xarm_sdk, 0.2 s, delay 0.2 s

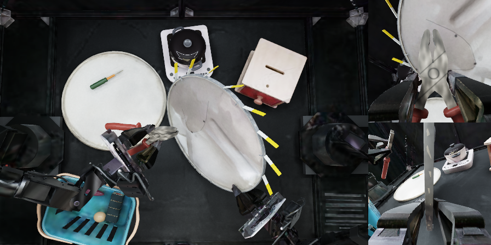R -111 -146 142, 77 62 -18, 49 -74 -46, 10. L 20 69 246, 61 -74 -29, -73 -39 -56, 32. Camera -2 8 857, 9 -2 -100, -1 -100 1
right.set_servo_cartesian([-111.0, -145.8, 141.7, -111.1, -60.5, -32.6])
right.set_gripper_position(155)
left.set_servo_cartesian([20.4, 68.6, 245.6, -117.5, -50.8, -118.3])
left.set_gripper_position(488)

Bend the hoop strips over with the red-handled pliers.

right.set_servo_cartesian([-137.1, -150.8, 145.2, -110.0, -48.6, -33.1])
right.set_gripper_position(0)
left.set_servo_cartesian([57.4, 97.5, 198.1, -136.1, -52.4, -98.0])
left.set_gripper_position(0)
